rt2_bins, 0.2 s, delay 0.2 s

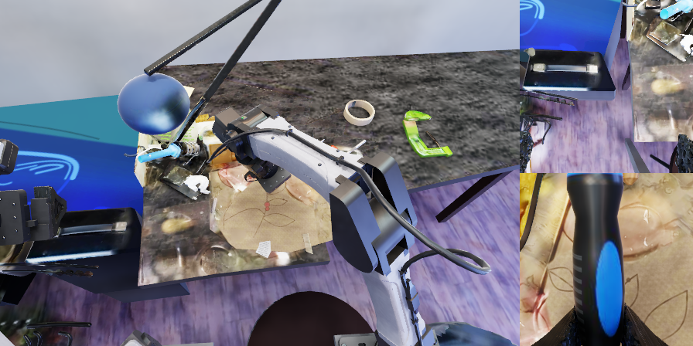R 381 -28 92, 25 -32 -91, -86 -51 -5, 25. L 209 364 313, 58 6 -82, 5 -100 -4, 94. Camera -1 32 709, 54 -3 -84, -5 -100 0

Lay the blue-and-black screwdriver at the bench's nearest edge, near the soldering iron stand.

0 116 145 131 133 132 145 217 128 128 128 128 128 128 0
